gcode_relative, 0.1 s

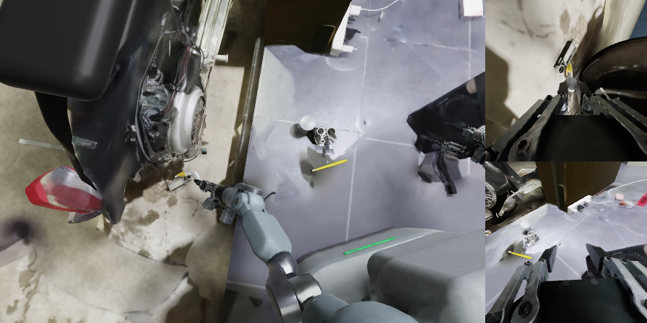R 301 -325 391, 78 22 -59, 28 -96 1, 59. L 411 461 99, 53 56 -64, 32 56 76, 14. Camera 227 324 1284, 17 -5 -98, -30 -96 0

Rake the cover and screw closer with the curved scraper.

T1 G91 G1 X0.0 Y0.0 Z0.0 A0.0 B0.0 C0.0 S60.1
T2 G91 G1 X-13.0 Y-1.5 Z1.3 A-0.1 B2.4 C-1.7 S0.5
